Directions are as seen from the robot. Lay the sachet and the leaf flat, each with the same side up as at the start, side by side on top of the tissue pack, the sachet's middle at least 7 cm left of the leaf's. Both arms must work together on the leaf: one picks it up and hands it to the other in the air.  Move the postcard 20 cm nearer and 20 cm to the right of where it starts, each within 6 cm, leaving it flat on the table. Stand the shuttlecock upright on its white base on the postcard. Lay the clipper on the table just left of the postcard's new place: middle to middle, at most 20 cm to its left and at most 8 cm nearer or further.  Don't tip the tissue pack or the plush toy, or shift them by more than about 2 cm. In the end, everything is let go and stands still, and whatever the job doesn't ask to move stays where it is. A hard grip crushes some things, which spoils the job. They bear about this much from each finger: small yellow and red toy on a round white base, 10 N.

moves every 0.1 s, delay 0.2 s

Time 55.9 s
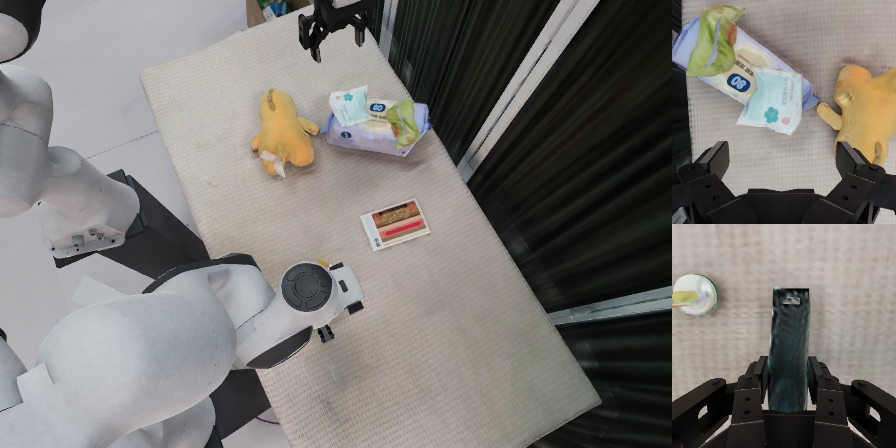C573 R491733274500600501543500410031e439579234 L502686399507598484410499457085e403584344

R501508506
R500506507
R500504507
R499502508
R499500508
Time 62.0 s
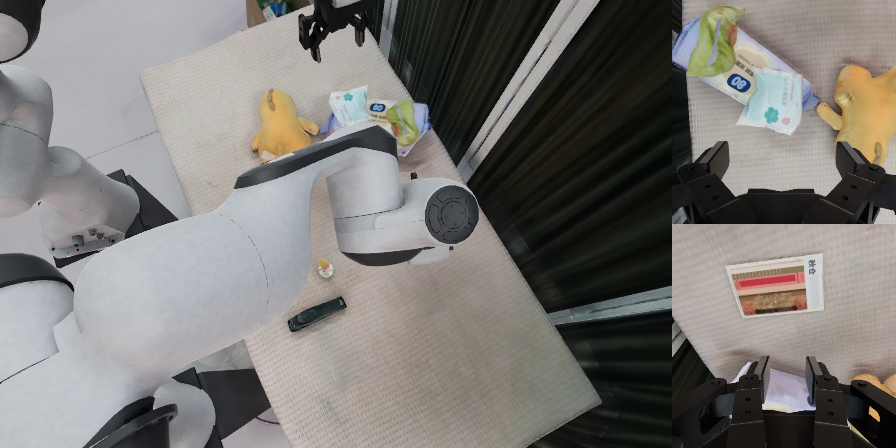C573 R530700324495592539402503481030e448583244 L502685398507598483410499457085e403584344

R511532504502505501500
R511534505503505501500
R512538505503505501500
R512531504503504500500
R511530504502503500500
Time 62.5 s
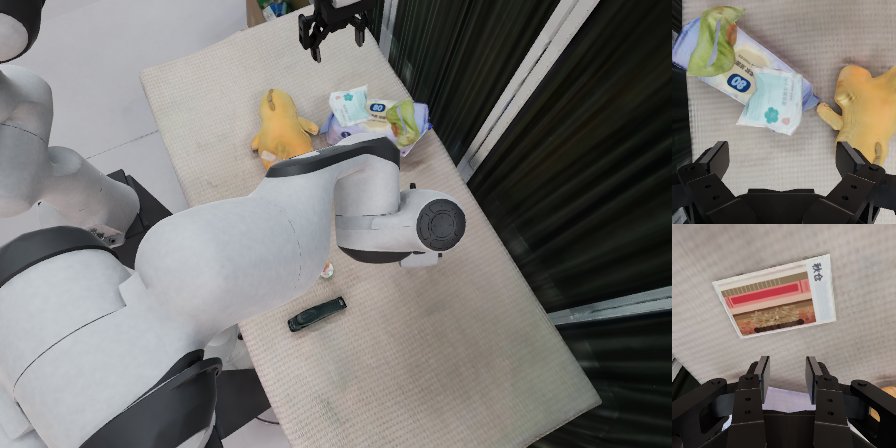C573 R532714326496592540400500490030e454589251 L502685398507598483410499457085e403584344

R511526505
R510517504
R509514504503499499500
R509512503503499499500
R508510503503499499500
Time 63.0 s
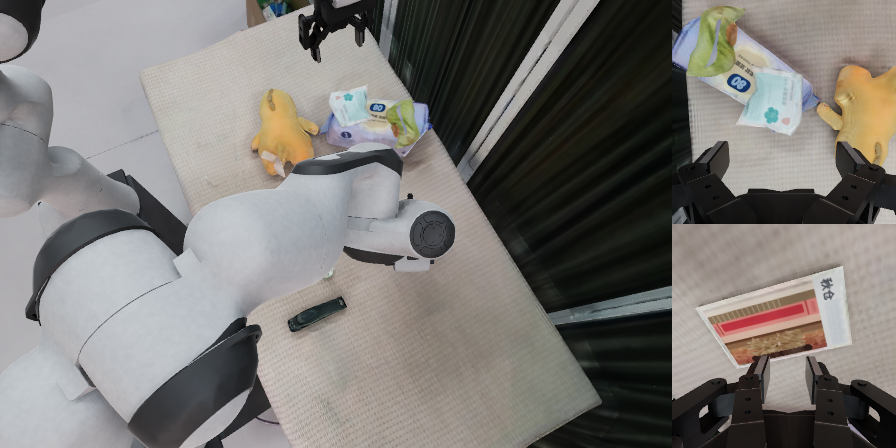C573 R533728326497592539400499495030e460595257 L502685398507598483410499457085e403584344

R508505502503499499500
R508503502503499499500
R508501502503499499500
R508501502503499499500
R507502502503499499500
